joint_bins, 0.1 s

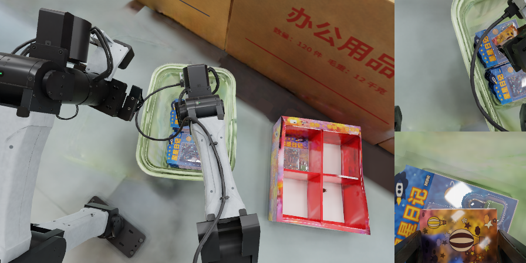R joints 44 133 123 -55 -1 -3, 395 190 106, 28 31 -91, 74 -67 0, 64. L joints 24 78 97 -83 7 12, 265 295 297, 45 7 -89, 18 -98 2, 98. Camera 148 2 783, 28 20 -94, 58 -81 0

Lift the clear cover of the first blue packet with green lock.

128 128 135 121 127 128 154 128 128 128 128 128 128 255
